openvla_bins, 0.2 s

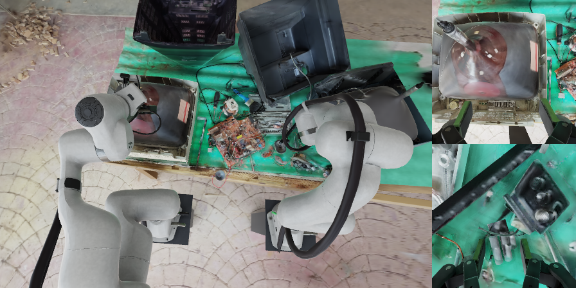R 488 -38 1239, -5 12 99, 98 -17 7, 53. L -289 -137 845, 0 -19 98, 100 7 1, 91. Camera 1172, 1 -32 -95

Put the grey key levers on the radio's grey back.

128 128 128 128 128 128 37 128 128 128 128 128 128 255
